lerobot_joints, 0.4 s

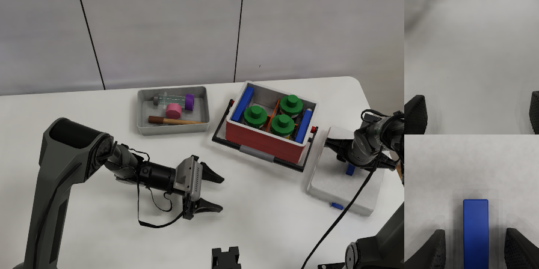R joints -12 95 -35 -31 14 48, 292 -402 59, 32 -20 -93, -52 -85 0, 40. L joints -28 133 -56 79 -61 -19, 246 -53 36, -16 -89 -42, -98 18 1, 71. Camera -211 34 919, 58 -6 -81, -10 -99 0
{"right_j1.pos": -11.8, "right_j2.pos": 94.6, "right_j3.pos": -34.9, "right_j4.pos": -31.4, "right_j5.pos": 14.5, "right_j6.pos": 48.3, "right_grip.pos": 40, "left_j1.pos": -28.5, "left_j2.pos": 133.2, "left_j3.pos": -56.3, "left_j4.pos": 79.2, "left_j5.pos": -60.6, "left_j6.pos": -19.2, "left_grip.pos": 71}

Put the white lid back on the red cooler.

{"right_j1.pos": -11.8, "right_j2.pos": 94.6, "right_j3.pos": -34.9, "right_j4.pos": -31.4, "right_j5.pos": 14.5, "right_j6.pos": 48.3, "right_grip.pos": 0, "left_j1.pos": -28.5, "left_j2.pos": 133.2, "left_j3.pos": -56.3, "left_j4.pos": 79.2, "left_j5.pos": -60.6, "left_j6.pos": -19.2, "left_grip.pos": 72}
